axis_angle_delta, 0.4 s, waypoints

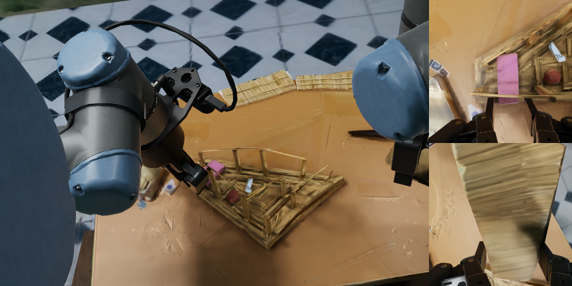R 463 -183 125, -8 4 -100, -88 47 9, 55. L 547 113 40, 18 -21 -96, -76 -66 0, 34. Camera -2 18 714, 68 6 -74, -5 -99 -13

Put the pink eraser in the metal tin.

right position: 0.0 0.1 0.0; rotation: 0.20 -0.46 0.87 0.2; gripper: 3.9
left position: 0.2 -0.3 -1.4; rotation: -0.20 0.14 -0.97 0.9; gripper: 3.1
